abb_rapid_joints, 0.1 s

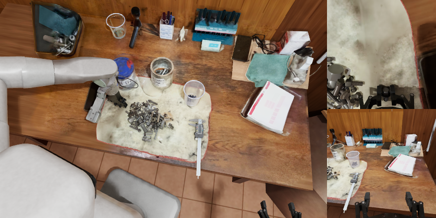R joints -45 15 69 -121 35 25 68, 252 -440 250, 90 35 -27, 36 -93 -2, 70. L joints -92 40 118 -86 20 -39 -55, 428 210 16, 0 0 -100, 0 100 0, 17. Camera 118 -151 949, 36 16 -92, 41 -91 0
T_ROB_R: MoveAbsJ [-44.6,15.4,69.3,-121.0,35.5,24.9,68.4], vmax, fine, tool0;
T_ROB_R: g_MoveTo 70.0;
T_ROB_L: MoveAbsJ [-92.5,40.4,118.3,-86.3,19.9,-38.8,-55.5], vmax, fine, tool0;
T_ROB_L: g_MoveTo 16.8;

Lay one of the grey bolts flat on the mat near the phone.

T_ROB_L: MoveAbsJ [-92.3,40.4,118.4,-86.4,20.2,-38.6,-55.3], vmax, fine, tool0;
T_ROB_L: g_MoveTo 31.8;
